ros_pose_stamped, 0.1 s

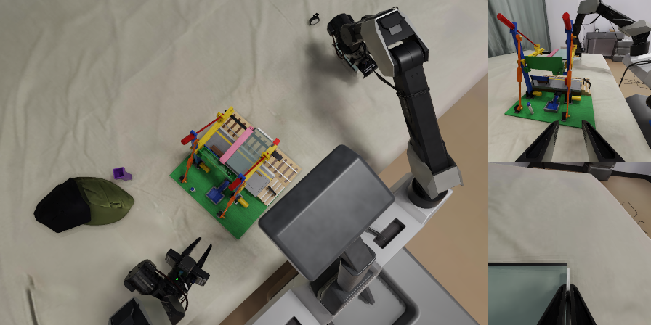R 348 -544 45, -22 -46 -86, -97 20 14, 4. L 260 200 133, 22 -82 -53, -96 -26 0, 29. Camera 207 104 1060, 15 -14 -98, -67 -74 0
right_pose: {position: {x: 0.3482, y: -0.5438, z: 0.0455}, orientation: {x: 0.623, y: -0.736, z: 0.107, w: 0.242}}
right_gripper: {position: 0.0038}
left_pose: {position: {x: 0.2598, y: 0.2001, z: 0.1331}, orientation: {x: 0.697, y: -0.530, z: 0.382, w: 0.294}}
left_gripper: {position: 0.0286}

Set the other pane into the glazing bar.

right_pose: {position: {x: 0.3598, y: -0.5197, z: 0.0793}, orientation: {x: 0.671, y: -0.693, z: 0.133, w: 0.230}}
right_gripper: {position: 0.0000}
left_pose: {position: {x: 0.2598, y: 0.2001, z: 0.1330}, orientation: {x: 0.697, y: -0.531, z: 0.383, w: 0.294}}
left_gripper: {position: 0.0284}
